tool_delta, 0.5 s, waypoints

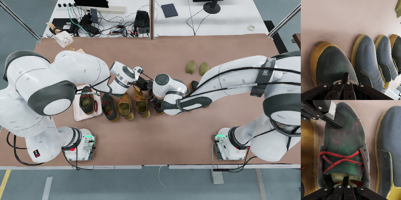R 48 850 303, 0 100 3, 96 0 27, 0. L 6 844 407, 70 70 -10, 71 -68 21, 0. Camera 931, -1 94 35, 100 1 0

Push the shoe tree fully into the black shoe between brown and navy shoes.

R509502497500503499501 L501495508502500500501
